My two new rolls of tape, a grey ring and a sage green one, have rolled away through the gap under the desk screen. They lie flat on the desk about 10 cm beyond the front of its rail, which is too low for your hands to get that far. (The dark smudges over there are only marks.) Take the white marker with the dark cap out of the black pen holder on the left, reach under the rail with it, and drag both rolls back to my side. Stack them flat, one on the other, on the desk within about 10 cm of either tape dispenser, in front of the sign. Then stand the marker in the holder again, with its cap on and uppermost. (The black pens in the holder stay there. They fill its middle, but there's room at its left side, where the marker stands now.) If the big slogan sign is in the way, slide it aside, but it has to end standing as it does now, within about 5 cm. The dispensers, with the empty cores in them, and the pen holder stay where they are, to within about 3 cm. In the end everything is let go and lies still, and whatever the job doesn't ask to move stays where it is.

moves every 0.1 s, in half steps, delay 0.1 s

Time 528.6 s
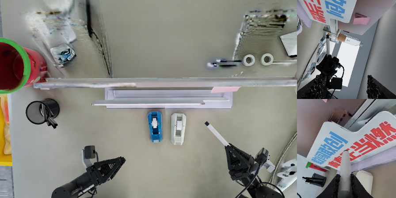C597 R561702191446511584550584521014 L472684183585508553491404528049

R570534496523524449490
R569534502521524448490
R569536504519526448490
R569534510516526447490
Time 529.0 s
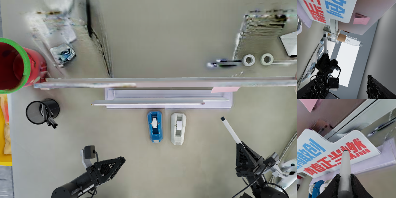C597 R572707192460513591569570520014 L472684183585508553491404528049

R568530516516526445490
R568528524515526443490
R571524534513528442490
R570516546512528440490
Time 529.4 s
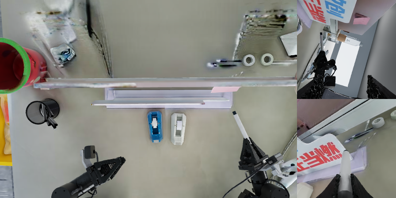C597 R581714195474517595584552513014 L472684183585508553491404528049

R568514553511528438490
R558516553509526443490
R548518548504524449490
R544514539502522456490
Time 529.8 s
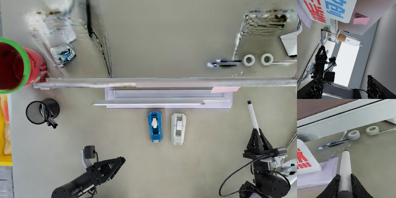C597 R590717203491518598595530504014 L472684183585508553491404528049

R531506524503516466490
R527508519502514472490
R521512519501512476490
R518510521499510477490
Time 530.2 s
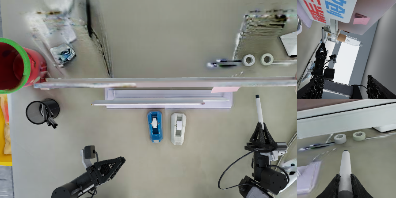C597 R594719207501518598599516496014 L472685183585508553491404528049

R515506518500508479490
R516508516500508482490
R514514514499508483490
R513514515499506483490
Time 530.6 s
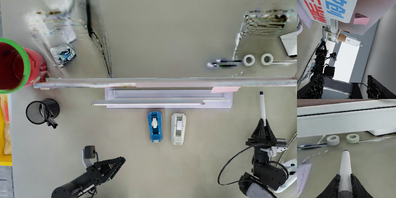C597 R596719210506518598599509492014 L472685183585508553491404528049

R510508512499506483490
R506504508500504487490
R503504503499502490490
R501504502499500493490
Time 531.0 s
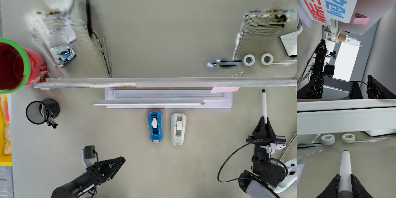C597 R598720212509518598599504490014 L472685183585508553491404528049

R501504502499500493490
R501504502499500493490
R501506502
R500504500
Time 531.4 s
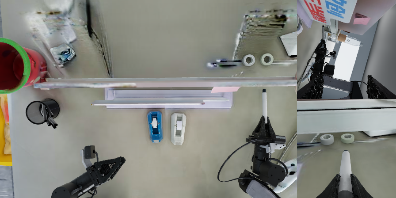C597 R598721212510518598599502490014 L472685183585508553491404528049

hold
hold
hold
hold
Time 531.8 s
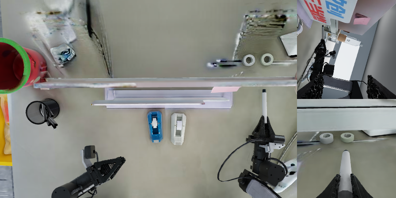C597 R598721212510518598599500490014 L472685183585508553491404528049

hold
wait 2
R503500529504500502490
R509500558508500501490
R513500578511500501490
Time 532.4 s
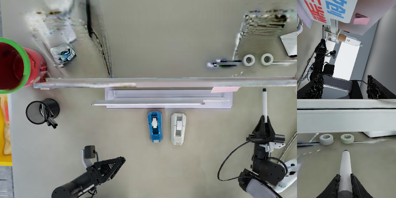C597 R598721213510517598599500490014 L472685183585508553491404528049

R516502581510502502490
R517504572510504505490
R516506568510504505490
R513516559506502508490
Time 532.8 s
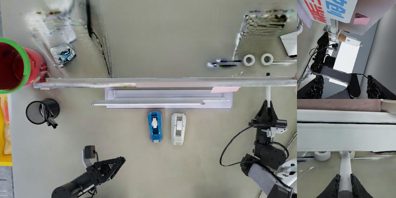C597 R600720228509509599600497491014 L472685183585508553491404528049

R511518551504502507490
R510514533502502509490
R506514529502502509490
R506516526501502507490
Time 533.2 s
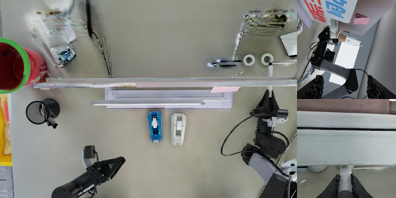C597 R601721237509505599600497491014 L472685183585508553491404528049

R506518526501502507490
R505516522499502508490
R503514513499502508490
R503520510489502509490
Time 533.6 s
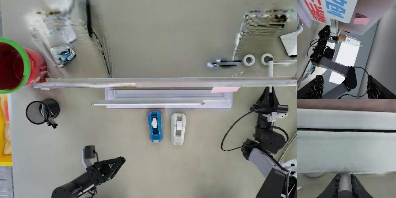C597 R602722241509503600600497491014 L472685183585508553491404528049

R504526507482502510490
R504526507481502511490
R504526507477502509490
R505518509475502508490
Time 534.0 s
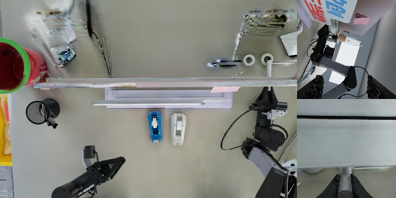C597 R602726241509509599600499491014 L472685183585508553491404528049

R505506509481502506490
R504502505483502504490
R503502500487502503490
R502502499490500503490
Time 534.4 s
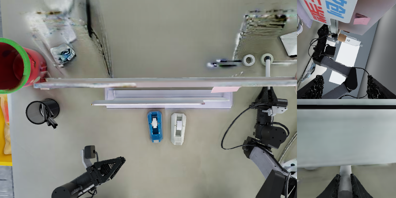C597 R602727243510514599600500490014 L472685183585508553491404528049

R502502499490500503490
R502502499490500503490
R502504499490500503490
R502506499493500504490
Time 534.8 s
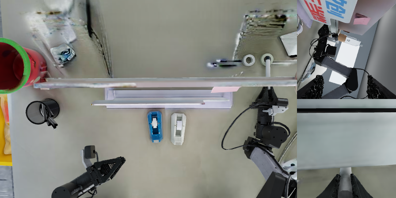C597 R602726243510516598600500490014 L472685183585508553491404528049

R502506499
R502508499
R500508497
R500508497
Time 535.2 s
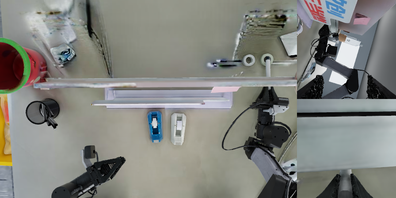C597 R602726243510518598600500490014 L472685183585508553491404528049

R500508497
R499502477494502502490
R497498456491504505490
R494496437487504506490
R493496430485506507490
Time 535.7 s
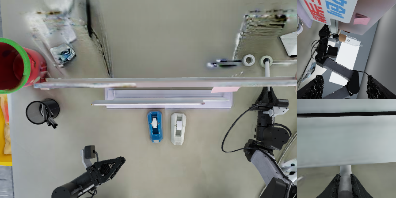C597 R601726240509521597600501490014 L472685183585508553491404528049

R500498429485508507490
R503500426487508506490
R505500425488508508490
R505502425490508506490
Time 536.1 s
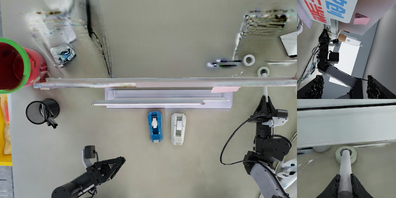C597 R599724229511529595599504488014 L472685183585508553491404528049

R502502428490508506490
R499504428490508506490
R499506428490510506490
R499506428490510506490
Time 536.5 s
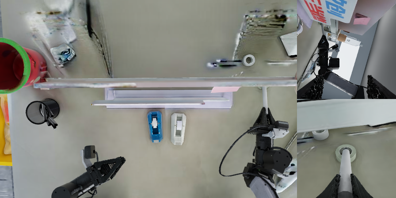C597 R599723219513534593599506484014 L472685183585508553491404528049

R501508426490510506490
R501508426490510506490
R499510425491512505490
R498510426492512506490
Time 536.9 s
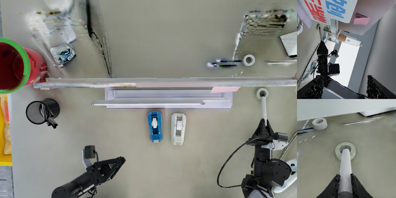C597 R598722208516539591598507480014 L472685183585508553491404528049

R496512424494512505490
R499512425494512505490
R500478450504510499490
R499446474515506493490
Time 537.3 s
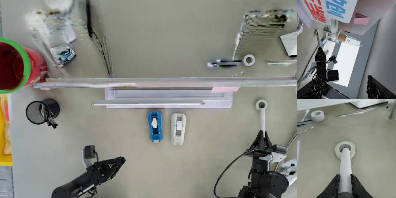C597 R597722197519542589597508475014 L472685183585508553491404528049

R492442506522498489490
R487452524525492487490
R475484539522484489490
R466498555525478489490
